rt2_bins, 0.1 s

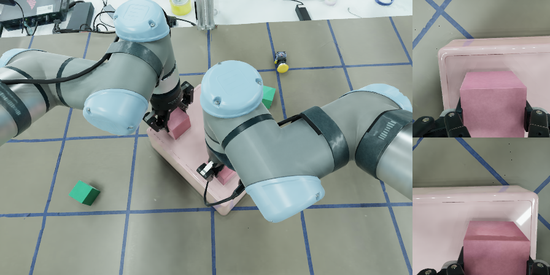R 396 -34 145, 0 1 -100, -70 72 1, 58. L 523 88 142, 0 0 -100, 69 -72 0, 58. Camera 223 -15 692, 41 3 -91, -2 -100 -5

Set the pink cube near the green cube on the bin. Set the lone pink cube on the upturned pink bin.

0 128 128 128 128 128 128 182 128 128 127 128 128 128 182
